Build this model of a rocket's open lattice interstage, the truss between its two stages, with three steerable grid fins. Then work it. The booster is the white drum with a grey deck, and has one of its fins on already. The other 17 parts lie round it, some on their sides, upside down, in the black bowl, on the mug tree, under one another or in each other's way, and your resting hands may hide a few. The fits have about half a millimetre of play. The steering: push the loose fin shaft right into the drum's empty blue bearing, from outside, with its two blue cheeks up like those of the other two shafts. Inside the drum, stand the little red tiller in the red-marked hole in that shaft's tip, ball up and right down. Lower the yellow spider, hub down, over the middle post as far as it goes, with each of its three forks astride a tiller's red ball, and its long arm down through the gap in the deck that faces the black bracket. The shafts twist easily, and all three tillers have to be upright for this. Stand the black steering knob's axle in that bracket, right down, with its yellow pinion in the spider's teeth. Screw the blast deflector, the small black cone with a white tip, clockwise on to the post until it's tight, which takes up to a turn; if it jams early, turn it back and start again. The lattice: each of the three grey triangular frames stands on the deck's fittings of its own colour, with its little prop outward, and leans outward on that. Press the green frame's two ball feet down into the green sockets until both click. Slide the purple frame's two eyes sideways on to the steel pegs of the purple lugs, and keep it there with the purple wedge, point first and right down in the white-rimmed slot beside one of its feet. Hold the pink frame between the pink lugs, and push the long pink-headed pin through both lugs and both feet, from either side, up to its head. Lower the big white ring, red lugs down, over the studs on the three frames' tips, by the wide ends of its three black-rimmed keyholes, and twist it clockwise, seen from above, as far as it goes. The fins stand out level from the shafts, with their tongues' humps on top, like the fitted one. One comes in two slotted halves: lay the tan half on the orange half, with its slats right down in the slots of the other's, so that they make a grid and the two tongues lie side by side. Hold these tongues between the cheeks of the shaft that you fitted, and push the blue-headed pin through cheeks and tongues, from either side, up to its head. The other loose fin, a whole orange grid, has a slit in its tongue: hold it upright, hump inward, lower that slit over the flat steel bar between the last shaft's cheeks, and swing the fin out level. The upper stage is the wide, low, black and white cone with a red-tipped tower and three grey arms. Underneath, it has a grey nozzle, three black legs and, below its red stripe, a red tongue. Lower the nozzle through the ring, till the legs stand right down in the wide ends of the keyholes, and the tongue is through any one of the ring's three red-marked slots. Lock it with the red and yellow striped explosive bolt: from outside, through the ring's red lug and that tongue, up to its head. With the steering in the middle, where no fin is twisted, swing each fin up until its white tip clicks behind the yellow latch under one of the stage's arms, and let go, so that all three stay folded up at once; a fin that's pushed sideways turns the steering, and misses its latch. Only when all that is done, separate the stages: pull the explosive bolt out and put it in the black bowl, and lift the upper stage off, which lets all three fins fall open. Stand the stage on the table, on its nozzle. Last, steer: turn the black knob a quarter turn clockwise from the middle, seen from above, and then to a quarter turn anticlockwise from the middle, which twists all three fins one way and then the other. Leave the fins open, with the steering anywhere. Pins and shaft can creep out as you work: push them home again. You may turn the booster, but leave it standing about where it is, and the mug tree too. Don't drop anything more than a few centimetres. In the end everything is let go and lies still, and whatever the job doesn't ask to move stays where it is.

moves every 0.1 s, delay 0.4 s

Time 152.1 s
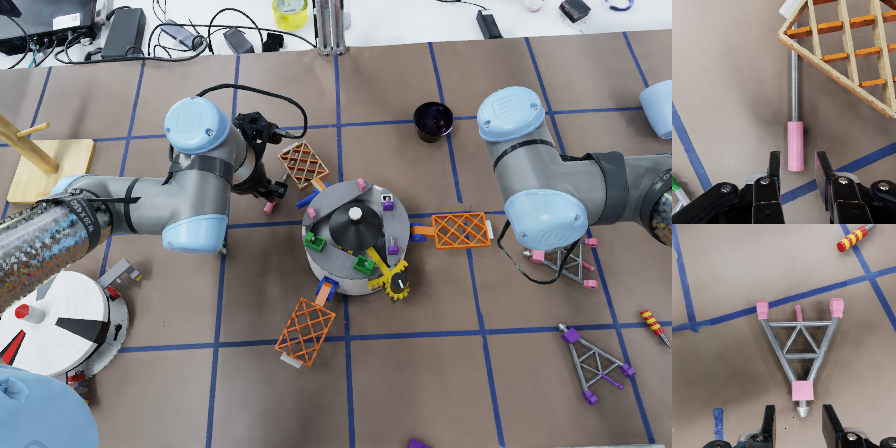C565 R586678334543590489475500403036 L460686360509597521593499464028

R507525497 L501504499
R505517497 L501503499
R503510498
R502505498
R502503499
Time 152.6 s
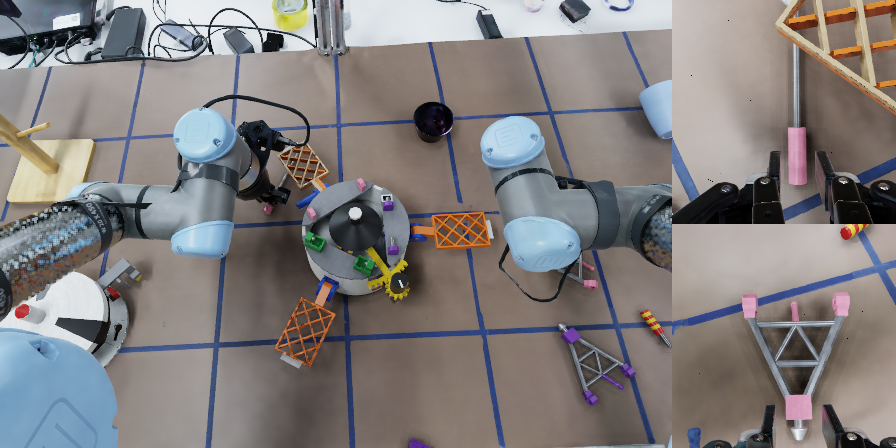C565 R589688331543590489475500403036 L460691360509598520593499464028

R501502499
R501502499
hold
hold
hold
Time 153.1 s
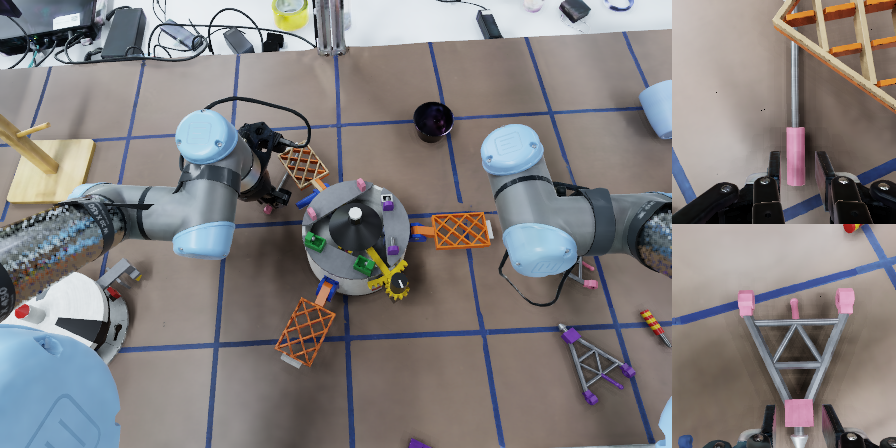C565 R590691331543590489475500403036 L460692360509598520593499464028

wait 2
L499504501
L499510502500502500500
L500513502
L500516502
L500514502
L500510501
L500507501500500500472
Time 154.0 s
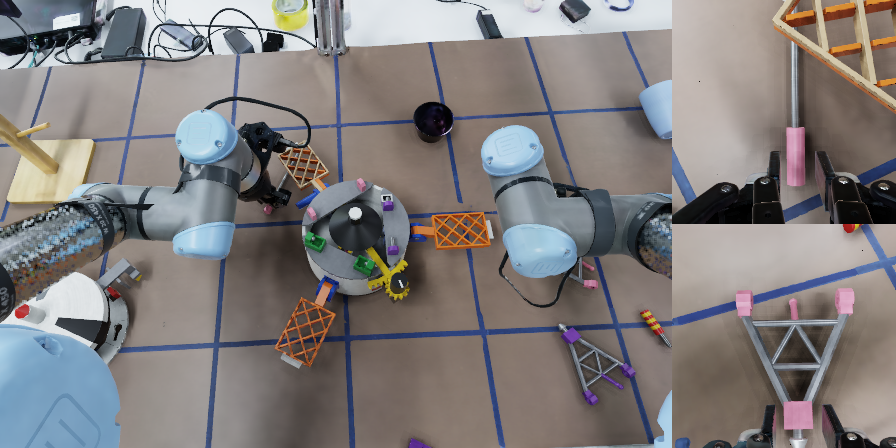C565 R590692331543590489475500403036 L460693360509598520593499463028

L500504500500500500472
L500503500500500500472
L500502500
L500502500500500500486
L500502500500500500487
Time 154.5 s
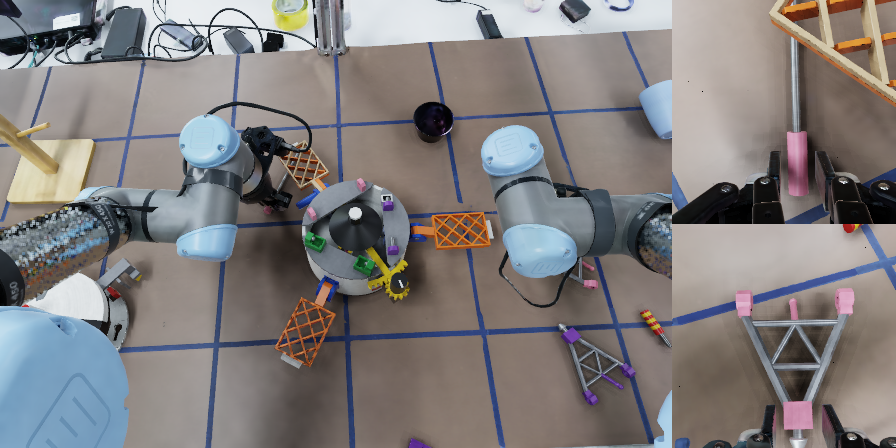C565 R590692331543590489475500403036 L460696361509598520593499462028

L500502499500500500487
L500501499500500500487
L500501499
hold
hold
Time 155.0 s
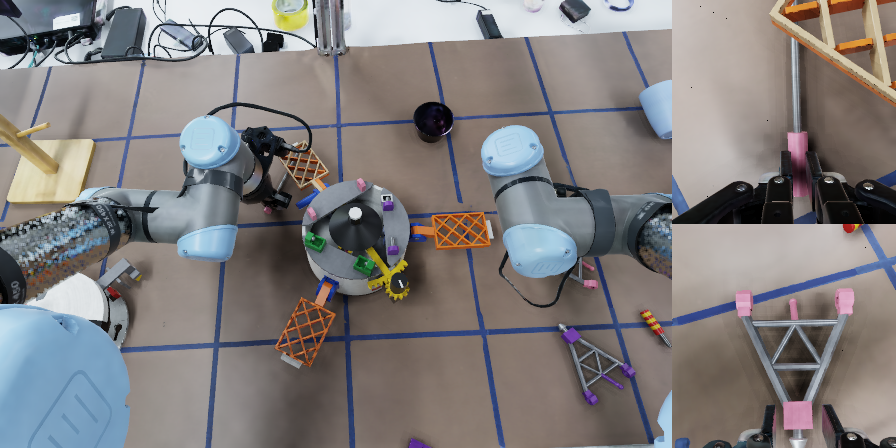C565 R590692331543590489475500403036 L460696361509597520593499462014

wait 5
R501505500 L499495499
R502511499 L499488499
R503514499 L491485496
R504516497 L483482495
R504513498 L465481491
R503509498 L450483486
R503506499499500500464 L442481479499502499490
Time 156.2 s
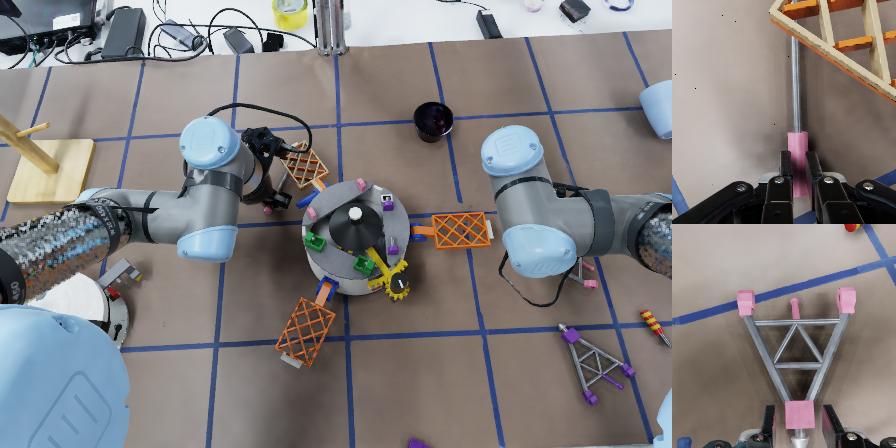C565 R590692331543590489475500403036 L460696361509598520593499462013

R502504499499500500464 L438479474498504497490
R502502499499500500464 L444471463495509493490
R501501499 L452465454492514490490
R501501499500500500475 L466452440489521484490
R500501499500500500475 L478442429486527480490
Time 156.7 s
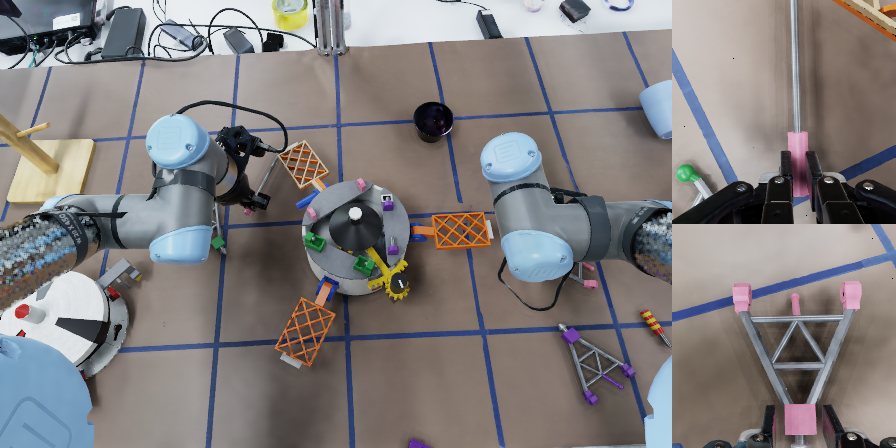C565 R591695331543590489475500403036 L451691358509598520593499462013

R500501499500500500475 L491434420484531477490
L501428414483534474490
L508429417483533475490
L511432421484531476490
L511444437487525481490
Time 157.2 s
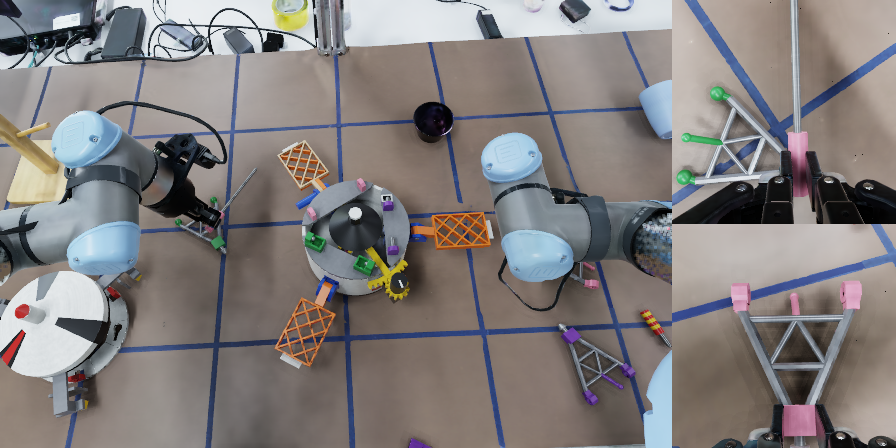C565 R591696331543590489475500403025 L436680342523597507584484448013

L509455451491518485490
L506469468494512490490
L504480481497507494490
L502488490499503497490
L501493496
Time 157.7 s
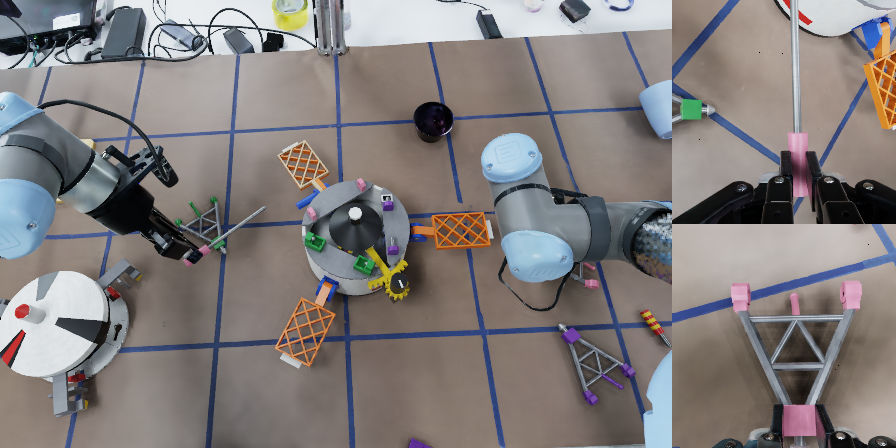C565 R591696331543590489475500403025 L438661318544587480556456430013

L500496498
L500497500
L500498500
hold
hold
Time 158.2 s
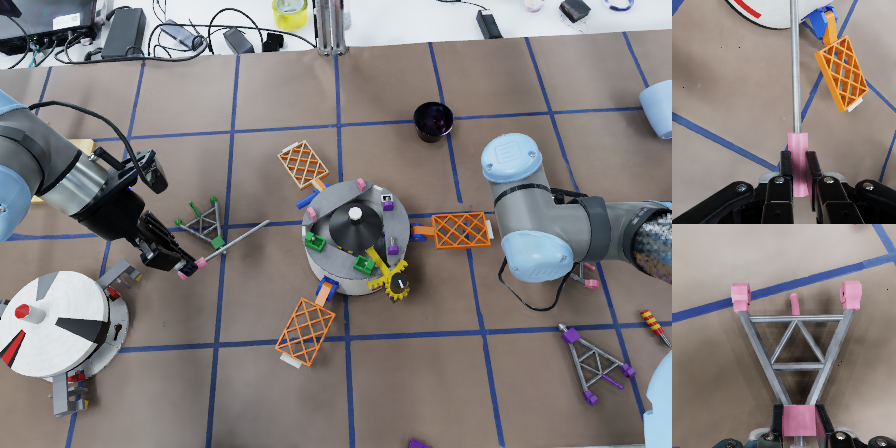C565 R591696331543590489475500403025 L440655312548583473547449428013

hold
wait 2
R500500499500500500514
R500500499500500500506
R500500499500500500506
R500500499500500500506
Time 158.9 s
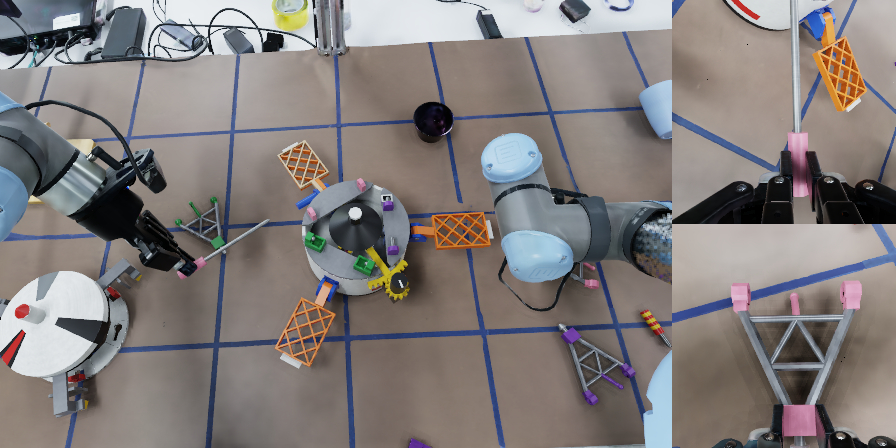C565 R591696331543590489475500403025 L440654312548583473547450427013

hold
hold
hold
hold
hold
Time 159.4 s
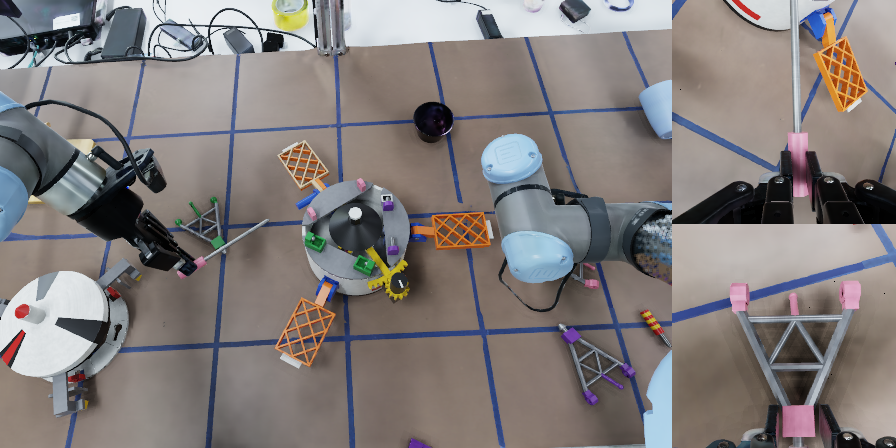C565 R591696330543590489475500403032 L440654312548583474547450427013

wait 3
R497500501
R495500501
R495501501499500500469
R496500501499500500469
R498501501499500500469
hold
R499501500500500500478
R499501500500500500478
